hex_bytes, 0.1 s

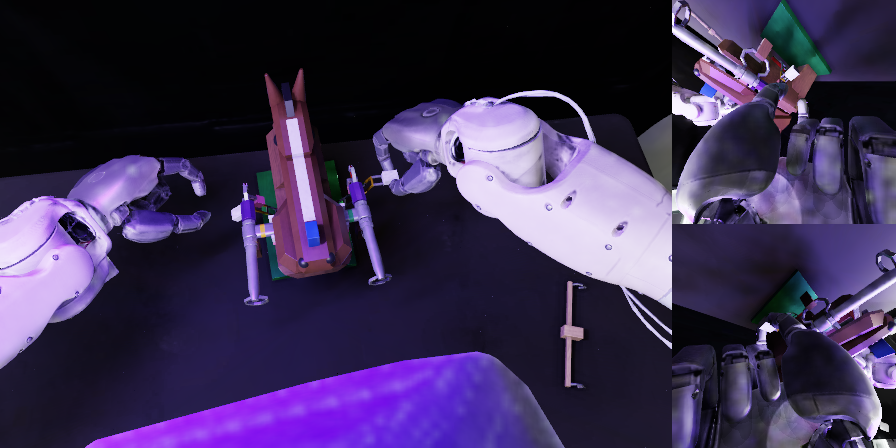R 76 667 385, -18 98 -3, 17 0 -99, 13, tips -45 -81 192, -43 -105 197, -27 -77 97, -7 -80 92, 12 -87 82. L -179 653 335, 62 77 15, -23 0 97, 25, tips -47 74 189, -44 113 194, -27 81 96, -7 82 90, 12 88 79. Camera 798, 0 91 42, 100 0 0

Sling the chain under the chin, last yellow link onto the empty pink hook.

800804800800800800FFF800800800800800800800800800800800800800800800800800800800800800B34800800800800800800800800800800800800800800800
